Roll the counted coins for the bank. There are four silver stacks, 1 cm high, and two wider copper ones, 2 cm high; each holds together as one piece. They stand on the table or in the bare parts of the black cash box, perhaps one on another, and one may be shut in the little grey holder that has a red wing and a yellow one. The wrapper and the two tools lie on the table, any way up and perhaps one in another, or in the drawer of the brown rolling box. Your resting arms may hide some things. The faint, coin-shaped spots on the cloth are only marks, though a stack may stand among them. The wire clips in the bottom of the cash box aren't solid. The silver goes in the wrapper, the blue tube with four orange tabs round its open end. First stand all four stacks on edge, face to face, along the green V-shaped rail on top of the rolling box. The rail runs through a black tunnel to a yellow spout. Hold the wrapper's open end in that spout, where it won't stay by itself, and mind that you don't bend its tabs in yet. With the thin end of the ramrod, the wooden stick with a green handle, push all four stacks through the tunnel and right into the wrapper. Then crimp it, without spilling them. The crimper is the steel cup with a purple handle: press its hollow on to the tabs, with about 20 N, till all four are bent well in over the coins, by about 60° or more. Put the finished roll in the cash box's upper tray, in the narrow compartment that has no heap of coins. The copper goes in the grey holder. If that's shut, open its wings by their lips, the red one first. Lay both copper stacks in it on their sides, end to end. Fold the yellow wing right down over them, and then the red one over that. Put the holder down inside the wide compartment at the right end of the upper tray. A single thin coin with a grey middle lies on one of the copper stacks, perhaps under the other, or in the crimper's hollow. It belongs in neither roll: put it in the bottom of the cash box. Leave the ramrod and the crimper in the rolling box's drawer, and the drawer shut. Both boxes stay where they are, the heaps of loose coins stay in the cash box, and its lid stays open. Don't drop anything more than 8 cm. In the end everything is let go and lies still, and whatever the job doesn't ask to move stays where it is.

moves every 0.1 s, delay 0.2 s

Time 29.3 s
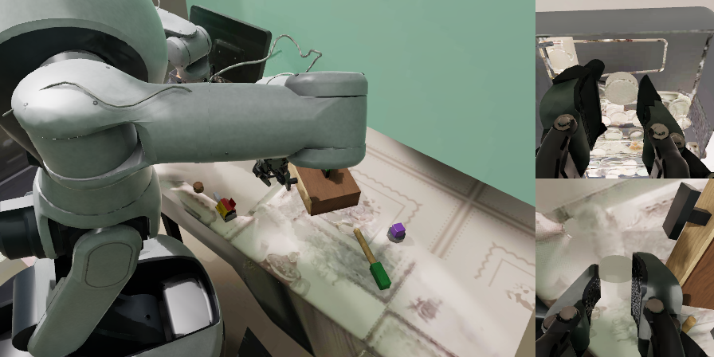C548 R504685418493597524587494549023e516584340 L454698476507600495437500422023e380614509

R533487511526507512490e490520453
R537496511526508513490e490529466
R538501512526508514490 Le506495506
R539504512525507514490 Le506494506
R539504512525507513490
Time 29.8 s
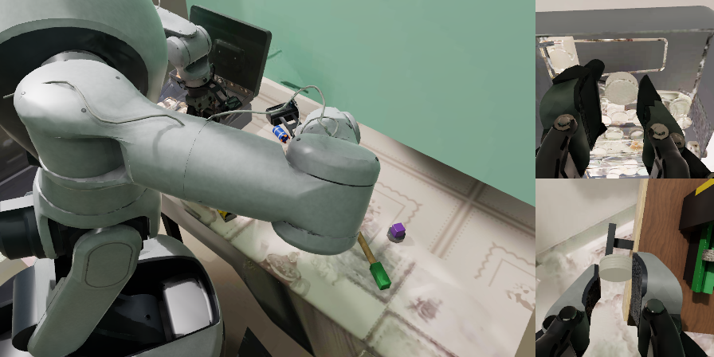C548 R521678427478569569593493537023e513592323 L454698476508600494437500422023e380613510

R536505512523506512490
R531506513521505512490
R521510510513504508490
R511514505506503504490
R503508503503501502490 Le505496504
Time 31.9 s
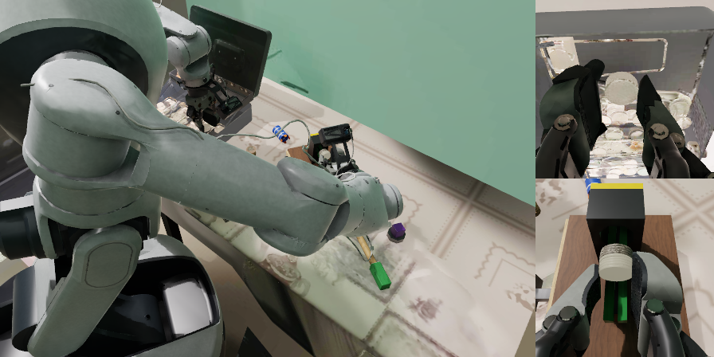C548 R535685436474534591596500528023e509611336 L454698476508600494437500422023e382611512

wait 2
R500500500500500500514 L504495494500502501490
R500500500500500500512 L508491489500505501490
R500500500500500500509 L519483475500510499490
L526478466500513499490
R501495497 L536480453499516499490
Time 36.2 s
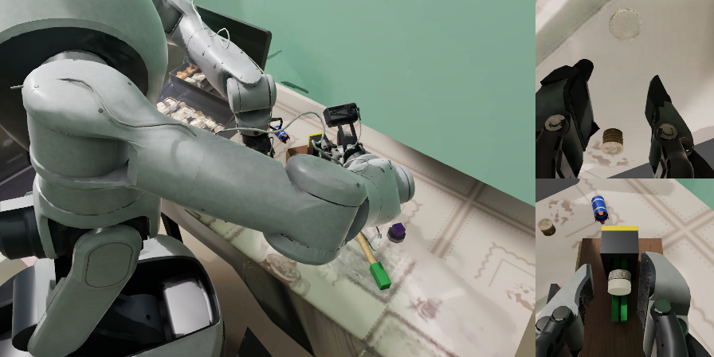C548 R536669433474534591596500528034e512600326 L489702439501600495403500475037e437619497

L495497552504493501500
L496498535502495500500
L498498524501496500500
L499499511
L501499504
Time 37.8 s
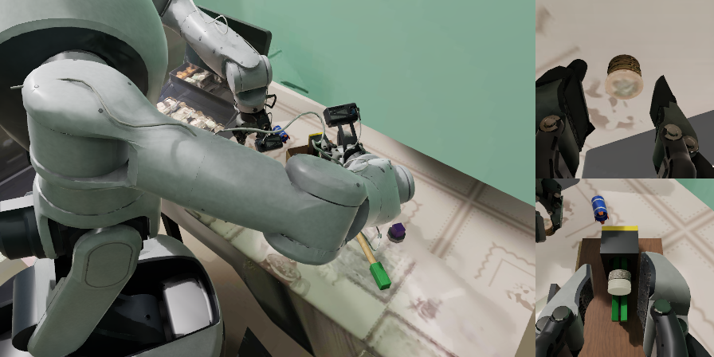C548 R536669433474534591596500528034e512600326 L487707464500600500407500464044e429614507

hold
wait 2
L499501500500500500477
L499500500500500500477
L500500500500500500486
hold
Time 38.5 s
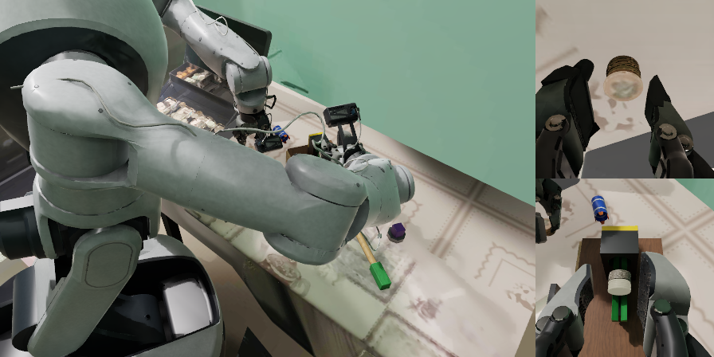C548 R536669433474534591596500528034e512600326 L487708464500600500407500464026e429614507

hold
hold
L500500500500500500507
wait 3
L500500500500500500514
hold
L500500500500500500496
L500500500500500500488
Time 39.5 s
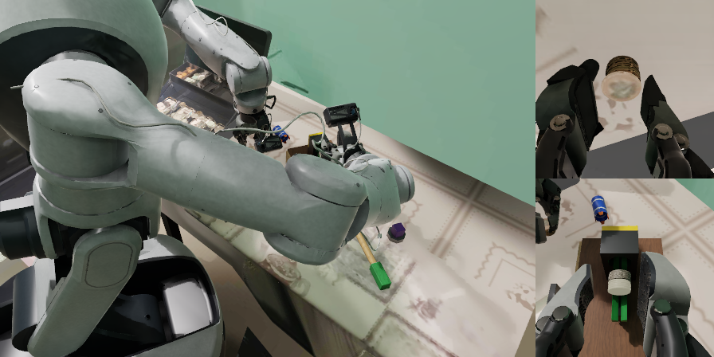C548 R536669433474534591596500528034e512600326 L487708464500600500407500464037e429614507

L500500500500500500492
hold
hold
hold
hold
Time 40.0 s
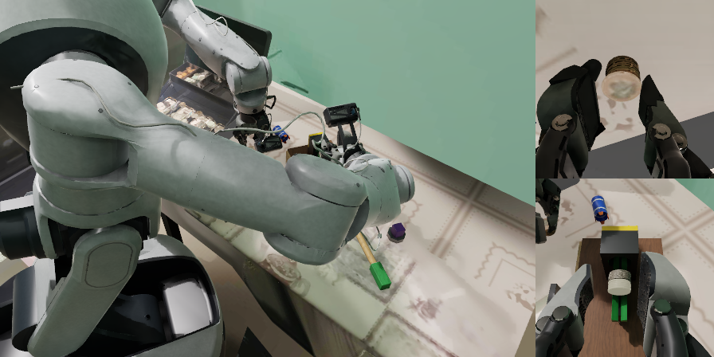C548 R536669433474534591596500528034e512600326 L487708464500600500407500464026e429614507

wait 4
L500494500
L500488500
L501485500
L502485501
L501491501
L501496501
hold
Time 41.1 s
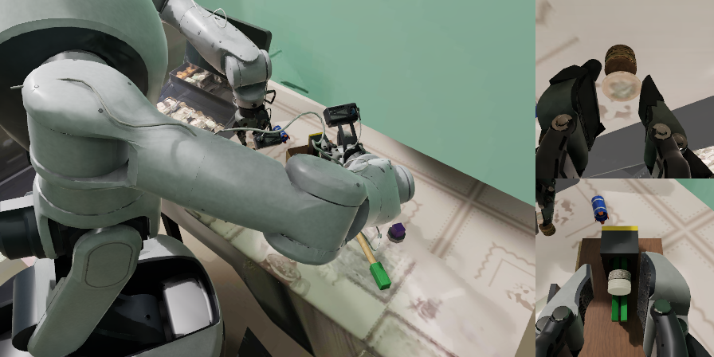C548 R536669433474534591596500528034e512600326 L487703464500600500406500465026e428613509

hold
L498493502500496500500
L495487502500494500500
L490474503500489500500
L486464504500485500500
L476459508500481499500
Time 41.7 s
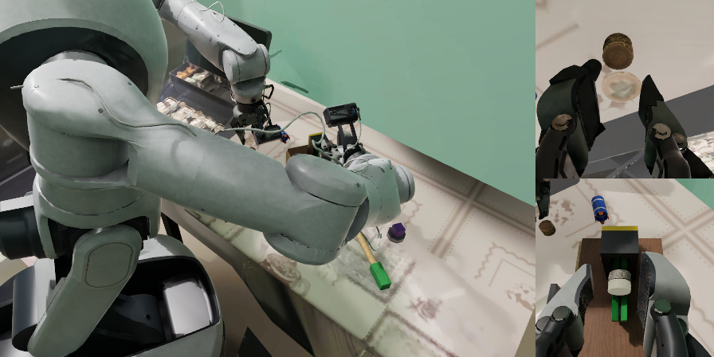C548 R536669433474534591596500528034e512600326 L484697464499600500411499455026e425610512

L467459510500477499500e472472523
L452479513500476500500e461472522
L444496517501477500500
L448523513500477501500
L460541509500477501500
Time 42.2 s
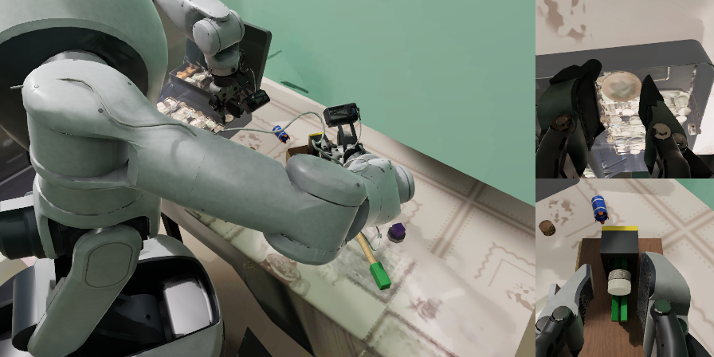C548 R536669433474534591596500528034e512600326 L465683470500600501437501422026e411601520

L469545506500480502500
L476542506500483502500
L485533504500490501500
L490526501500495501500
L497520500
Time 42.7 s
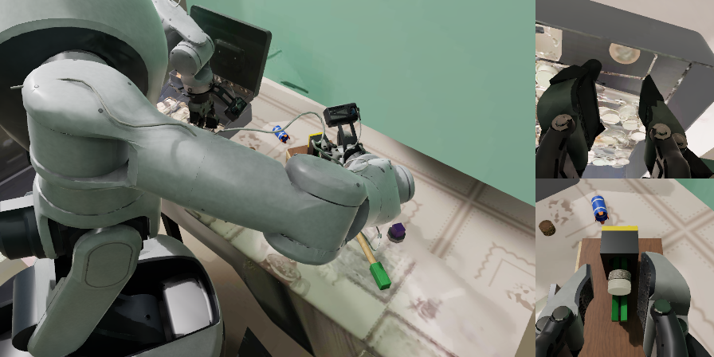C548 R536669433474534591596500528034e512600326 L451703474500600500466500406026e400602520

L498518500
L499516500
L499514499
L499508499
L499504499e497505498
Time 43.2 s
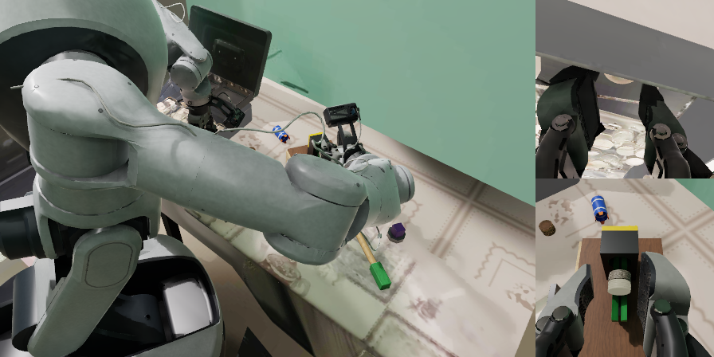C548 R536669433474534591596500528034e512600326 L451711474500600501468501405026e400606518

Le496504498
hold
hold
hold
hold
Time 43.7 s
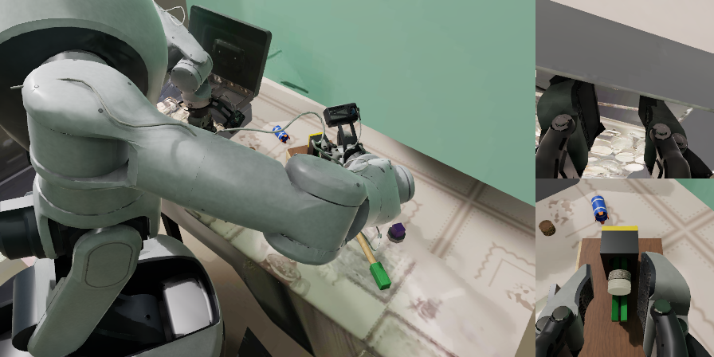C548 R536669433474534591596500528034e513599326 L451711474500600501468501405026e400607518

R496504500496499498506 L499501500500501500511
R491507499492497496506 L499501500500501500511
R483512498486495491500 L500501500500500500507
R478517497482493487500
R471517498479491486500 L499493500
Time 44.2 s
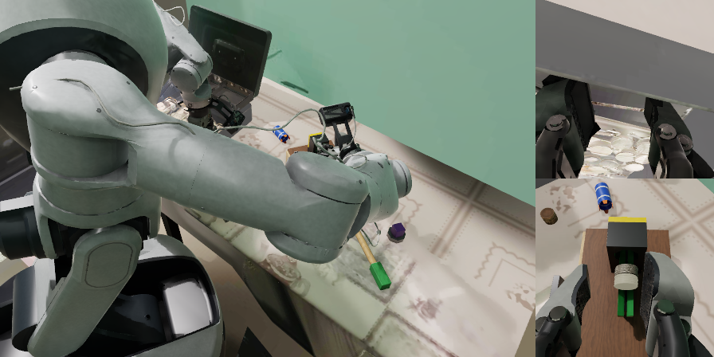C548 R533673432474547584595496531039e513596326 L451711474500600501467500405036e400606518

R470519497477491485500 L499485500
R467518499477490485500 L503476504
R466519499477489485500 L506471508
R466519500477489484500e504496532 L514465522
R466520500476489484500e502501539 L521461535
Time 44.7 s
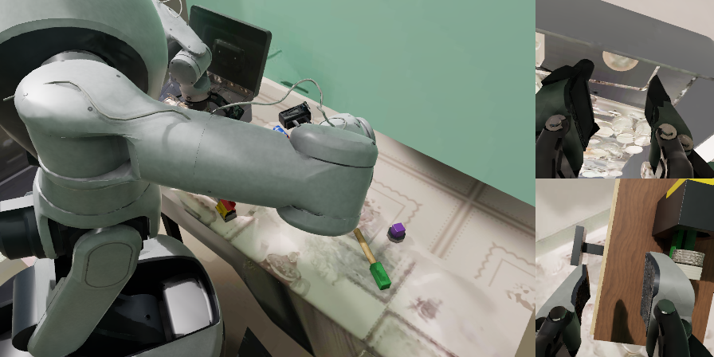C548 R518686428484586548586488550039e516589335 L452701476499600500467499405036e398601520

R464520501477489486500 L525461542
R463522501477489486500 L524462540
R464523499476489485500 L517473530
R464523500476489485500 L512482520
R466522501477490486500 L505492509
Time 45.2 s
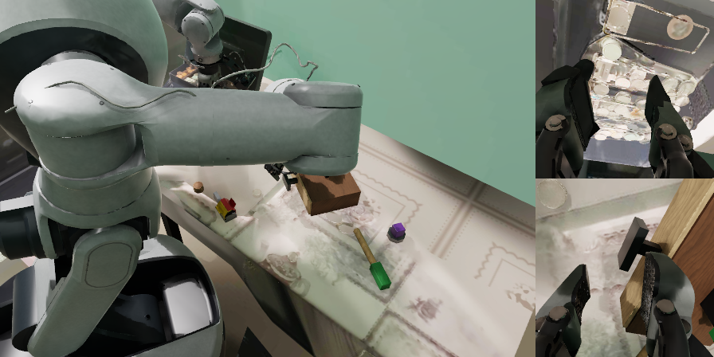C548 R505696426505599509574490566039e514589355 L461685492500600500467500406036e396592523

R468521501479491487500e468526557 L503497504
R476515502485493490500e472522540
R480511502491495495500
R491505501496497498500
R495502500
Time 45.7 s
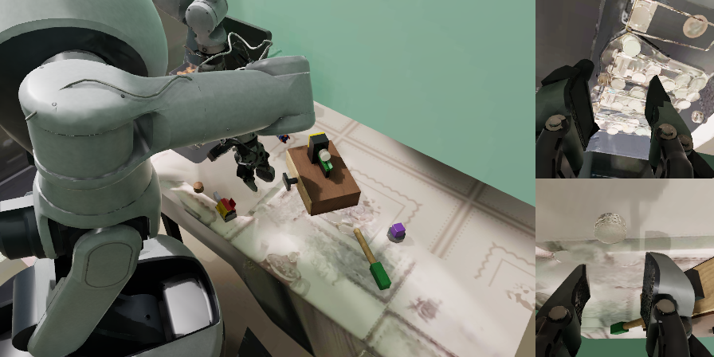C548 R494704425526594480564499577039e503597379 L462683494500600500467500405036e395591523

R499501500
hold
R499504500
R499507500
R499507500
R499507500
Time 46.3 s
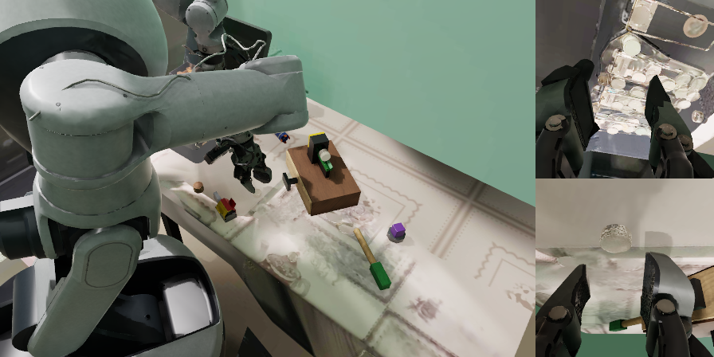C548 R493706425526594479563500577039e501599381 L462683494500600500468500405036e395591523

R498507500
R498507500
R498507500
R499508500
R498507500
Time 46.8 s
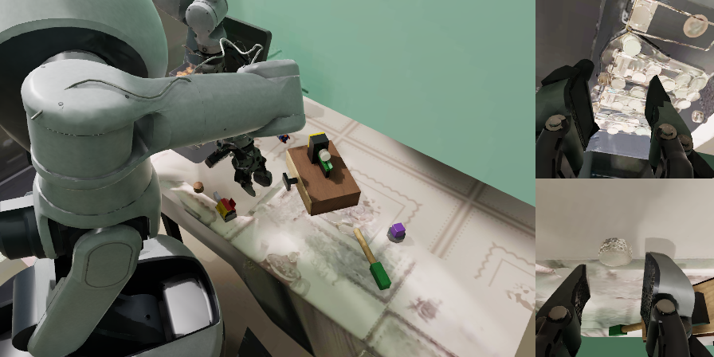C548 R493709425526594479564499577039e500601381 L462683494500600500467500405036e395591523

R498506500
R498505501
R498505501
R498505500
R498503500
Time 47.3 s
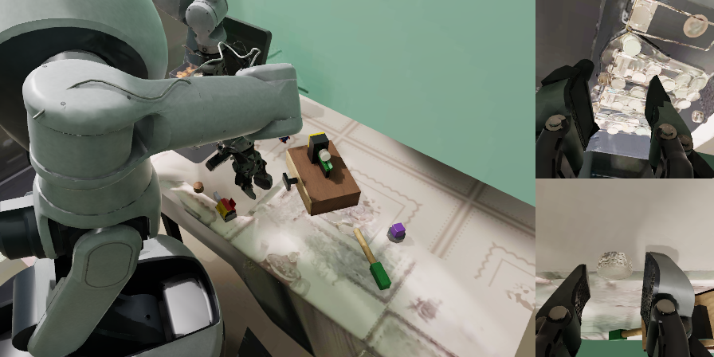C548 R493711425526594479564500577039e499602382 L462683494500600500467500405036e395591523

R500500500
hold
R500499500
hold
R500500500500500500469
R499500500500500500469
R499500500500500500480
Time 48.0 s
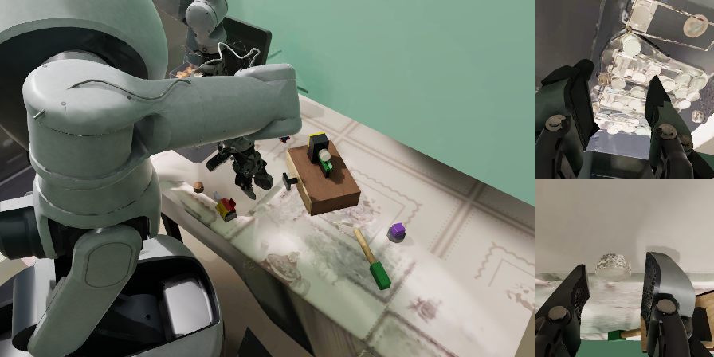C548 R493711425526594479563500577026e499602382 L462683494500600500467500405036e395591523

R499500500500500500487
R500500500500500500487
R500500500500500500487
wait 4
R499493500 L500500500500500500495
R499485500 L500500500500500500495
R501478502502501501490
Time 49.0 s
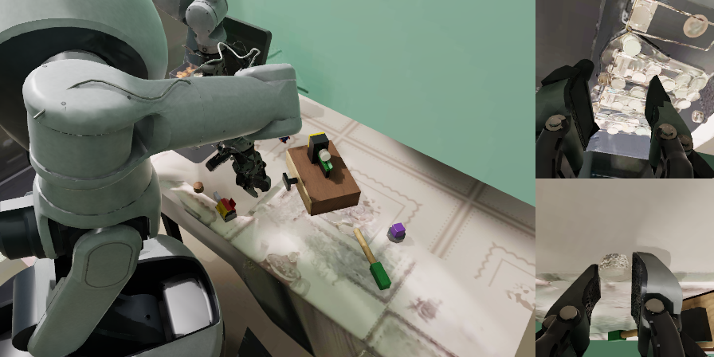C548 R493710425526594479563500577023e501600380 L462683494500600500467500405033e395591523

R503475502505502503490
R508471502511504507490
R512469502517506510490
R519466501520508512490 L500502494499502499500
R519466500522509514490 L501504487497503497500
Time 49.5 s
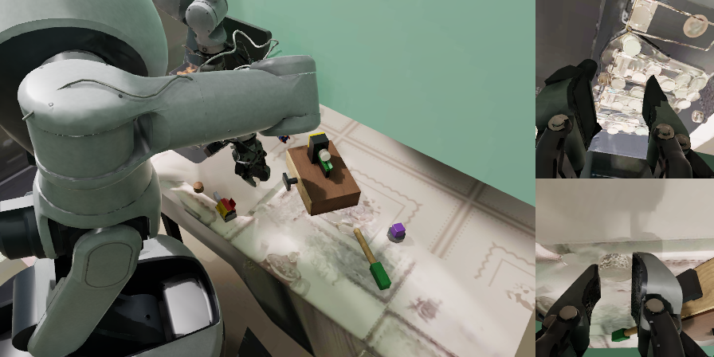C548 R494696426513599496568494573023e509592367 L462683494500600500467500406032e395591523

R522467500522509514490 L501508471494507494500
R523470499522509515490 L500510461493509491500
R528477500522510515490e502506434 L499514448491512489500
R532483499522510514490e496513440 L499516440489514487500
R534492499522511515490 L498517434488515487500
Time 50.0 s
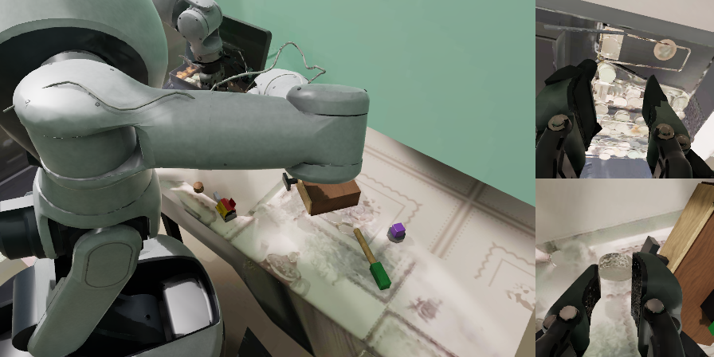C548 R503683429490594532579487560023e516587341 L464687479514599490455497411032e394593523

R538497499522511515490 L498516435488515487500
R540501499521510515490 L498516434487515487500
R540502499520510515490 L498517435488515487500
R538503499520509514490 L498518436488515487500e501535484
R536504499520509514490e491530502 L498517436488515487500e500537480
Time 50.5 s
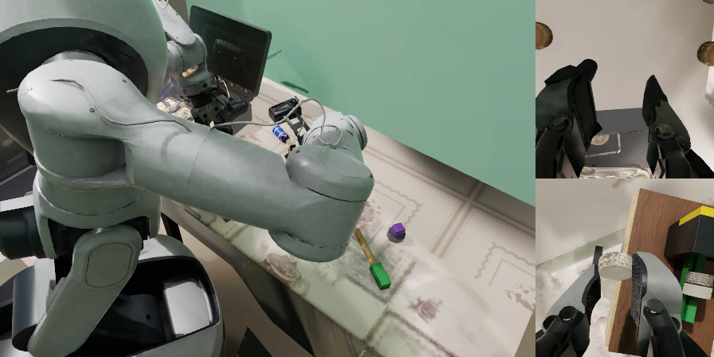C548 R522678431475563573591491540023e512597324 L467695442534585460429496430032e396605518

R533506499517508513490e492530510 L498515447490511490500
R529506502516507512490 L498512455492509491500
R519508503511505508490 L499509469494507494500
R510513502505503505490 L497506479496505497500
R502508502502501502490 L500503492499502498500
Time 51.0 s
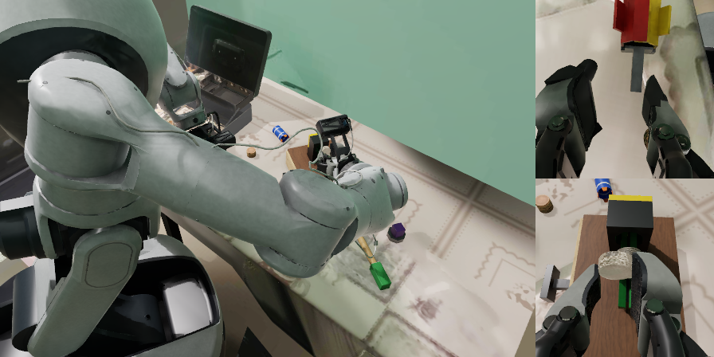C548 R536679431475537590596499528023e510607326 L467701420538572442417499444032e398616512

R500503501 L498501497
hold
hold
hold
hold
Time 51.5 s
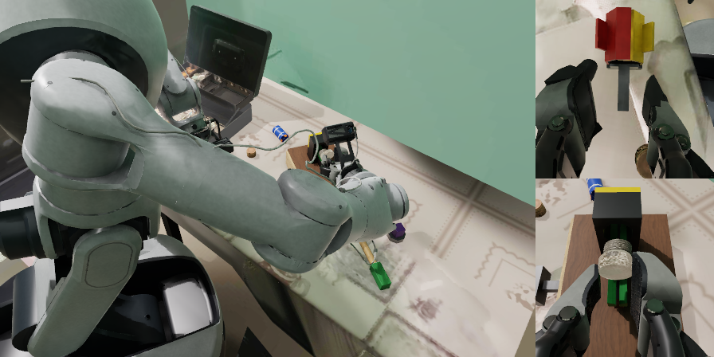C548 R536681432475534590596500527023e509611330 L467701418538571441416500446032e399619510

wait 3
R500505501 L501507499
R500509501 L502513498500501500500
R499511502 L501516498
R498511502 L501514498
R498508503 L500512499
